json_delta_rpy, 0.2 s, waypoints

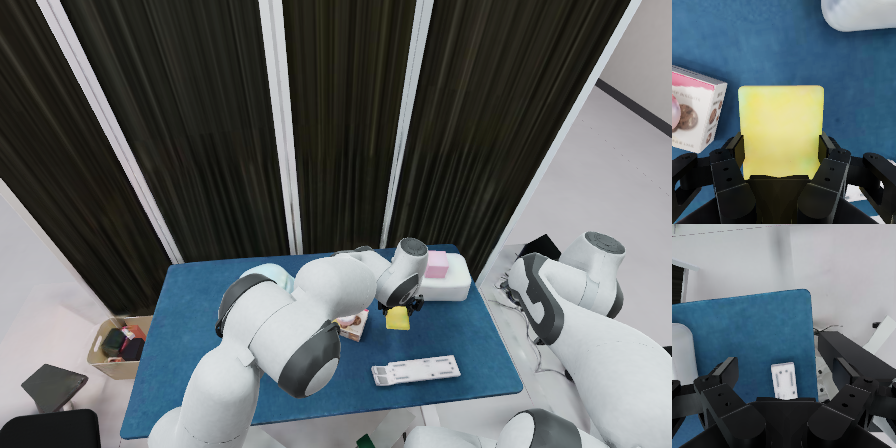R 312 -506 291, 0 0 -100, -100 1 0, 85. L 444 -198 125, 1 -2 -100, -5 -100 2, 62. Camera -111 20 1106, 69 -2 -72, -1 -100 2

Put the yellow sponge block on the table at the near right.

{"right": {"position": {"x": 0.0, "y": 0.0, "z": -0.1}}, "left": {"position": {"x": 1.0, "y": -32.5, "z": -32.4}, "rotation": {"roll": 1.4, "pitch": 0.3, "yaw": 1.0}, "grip": 0.74}}
